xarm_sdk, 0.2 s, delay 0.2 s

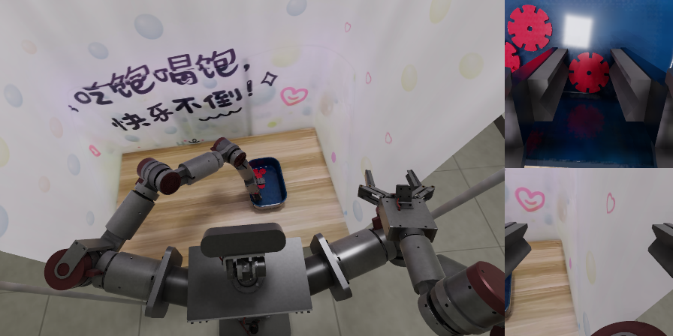R 144 -366 569, 88 -24 -42, -19 -97 17, 82. L 352 -69 19, 2 -21 -98, -99 -13 1, 31. Camera -141 -13 1171, 48 -3 -88, -9 -100 -1
right.set_servo_cartesian([144.2, -366.1, 569.5, 158.3, -63.3, 8.6])
right.set_gripper_position(846)
left.set_servo_cartesian([352.2, -69.3, 18.6, 179.5, -12.0, -82.2])
left.set_gripper_position(322)

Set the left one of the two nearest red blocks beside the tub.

right.set_servo_cartesian([144.2, -366.2, 569.5, 158.3, -63.3, 8.6])
left.set_servo_cartesian([351.1, -67.9, 22.9, 179.1, -12.1, -82.0])
left.set_gripper_position(313)
